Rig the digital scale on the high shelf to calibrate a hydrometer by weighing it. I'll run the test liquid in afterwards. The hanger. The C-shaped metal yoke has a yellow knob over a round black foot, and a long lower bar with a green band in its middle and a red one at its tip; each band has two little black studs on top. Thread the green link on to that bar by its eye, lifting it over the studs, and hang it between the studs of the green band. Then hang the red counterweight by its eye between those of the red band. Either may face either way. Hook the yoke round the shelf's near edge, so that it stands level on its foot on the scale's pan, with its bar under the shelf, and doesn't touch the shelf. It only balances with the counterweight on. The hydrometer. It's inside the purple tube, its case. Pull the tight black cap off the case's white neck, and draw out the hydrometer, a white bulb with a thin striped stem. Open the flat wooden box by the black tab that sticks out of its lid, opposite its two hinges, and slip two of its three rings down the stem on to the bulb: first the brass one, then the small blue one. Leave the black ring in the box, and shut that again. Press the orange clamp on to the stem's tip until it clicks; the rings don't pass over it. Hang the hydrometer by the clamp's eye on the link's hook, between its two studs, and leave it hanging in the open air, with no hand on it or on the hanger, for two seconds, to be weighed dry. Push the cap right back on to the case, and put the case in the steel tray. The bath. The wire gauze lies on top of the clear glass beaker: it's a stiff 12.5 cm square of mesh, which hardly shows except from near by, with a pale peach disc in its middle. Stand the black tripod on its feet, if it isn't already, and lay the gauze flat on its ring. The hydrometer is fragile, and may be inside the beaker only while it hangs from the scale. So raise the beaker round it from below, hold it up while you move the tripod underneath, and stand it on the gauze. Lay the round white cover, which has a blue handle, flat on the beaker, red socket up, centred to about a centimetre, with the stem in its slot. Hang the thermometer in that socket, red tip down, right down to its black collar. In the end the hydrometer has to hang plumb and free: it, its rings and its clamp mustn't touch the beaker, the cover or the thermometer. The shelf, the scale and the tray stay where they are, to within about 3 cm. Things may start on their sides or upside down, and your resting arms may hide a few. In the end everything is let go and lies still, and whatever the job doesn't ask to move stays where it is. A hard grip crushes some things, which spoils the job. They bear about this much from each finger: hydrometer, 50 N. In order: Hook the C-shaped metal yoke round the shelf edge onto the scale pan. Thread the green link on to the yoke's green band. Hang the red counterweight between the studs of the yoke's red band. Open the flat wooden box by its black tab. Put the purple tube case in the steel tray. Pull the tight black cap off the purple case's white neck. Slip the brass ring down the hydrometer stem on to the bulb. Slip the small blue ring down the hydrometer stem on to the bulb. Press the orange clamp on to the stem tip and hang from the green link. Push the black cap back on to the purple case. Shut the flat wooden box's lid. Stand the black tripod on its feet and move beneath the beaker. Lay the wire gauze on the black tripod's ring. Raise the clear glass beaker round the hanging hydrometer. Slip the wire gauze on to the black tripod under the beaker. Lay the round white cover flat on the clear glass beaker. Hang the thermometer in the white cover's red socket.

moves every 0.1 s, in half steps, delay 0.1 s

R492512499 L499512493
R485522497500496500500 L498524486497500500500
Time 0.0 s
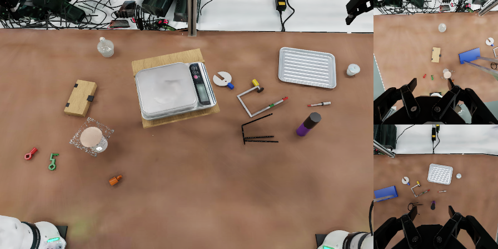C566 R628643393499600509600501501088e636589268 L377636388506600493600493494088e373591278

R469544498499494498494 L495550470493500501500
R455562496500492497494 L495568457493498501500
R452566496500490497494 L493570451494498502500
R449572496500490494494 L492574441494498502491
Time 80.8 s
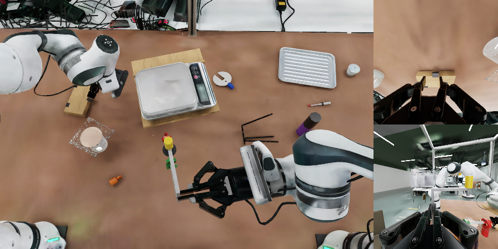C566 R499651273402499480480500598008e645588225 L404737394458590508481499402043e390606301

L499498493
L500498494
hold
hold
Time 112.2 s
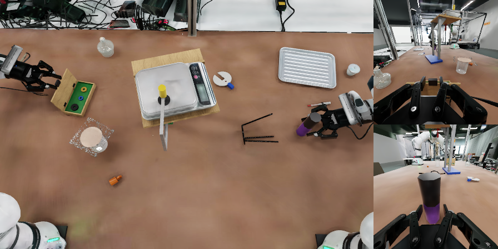C566 R620745357410541488486500599054e668616300 L372725398595527482481500402044e324645310

R499496498501500502460
R499496498501500502460
R499496498501500502460
R499496498501500502460
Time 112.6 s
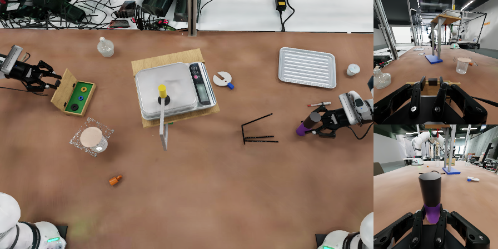C566 R620745357410541488486500599041e668616300 L372725398595527482481500402044e324645310

R499496498
R499496498
hold
hold
hold
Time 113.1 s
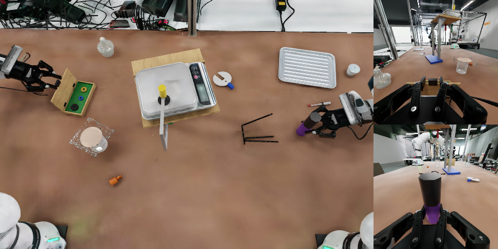C566 R620744357409540488486500599041e668616300 L372725398595527482481500402044e324645310

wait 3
R499492498 L494496500
R499484498 L487494500
R500454500 L471482506
R500426500 L457470508
R500386500 L456450506498502504500
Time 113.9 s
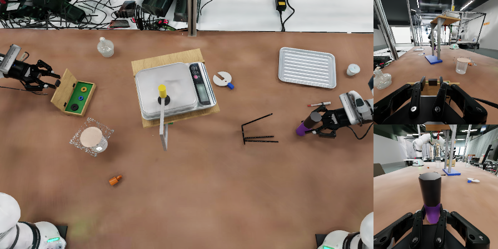C566 R619743357409540487486499599041e668616300 L371724398595526481481500402044e324645310

R500358497e463412416 L463434503498504507500
R483360486496498493490e456412414 L491442492496506517500
R468376472496496493490 L517454480495510525500
R463410463495492491490 L532470473493512529500
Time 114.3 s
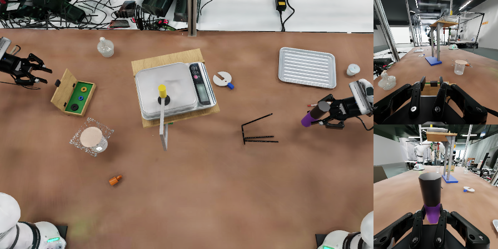C566 R618724360408537487484496599041e665607292 L366716399594528480479501402044e325643310

R447442450495488491490 L549488458492516533500
R435462445494484492490 L556502452493516538500
R424470441494482492490 L558514448494514542500
R420476437494480492490 L557518444495514544500
